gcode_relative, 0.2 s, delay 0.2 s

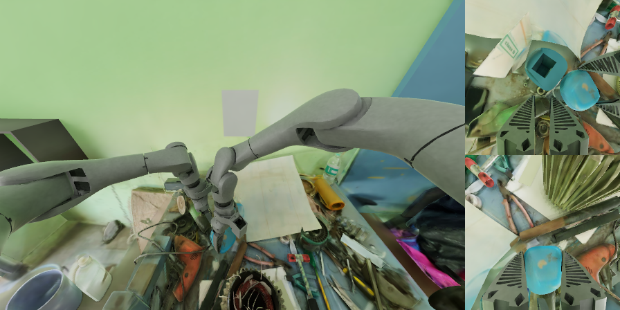R 384 56 80, -2 -2 -100, -70 71 0, 96. L 491 142 91, 7 -19 -98, -93 -37 1, 39. Base. Camera 53 25 702, 86 1 -51, 1 -100 -1

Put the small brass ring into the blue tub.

T1 G91 G1 X0.5 Y0.3 Z-2.3 A0.0 B0.0 C0.0 S75.2
T2 G91 G1 X1.6 Y-0.7 Z1.6 A-0.2 B-0.2 C0.1 S39.0
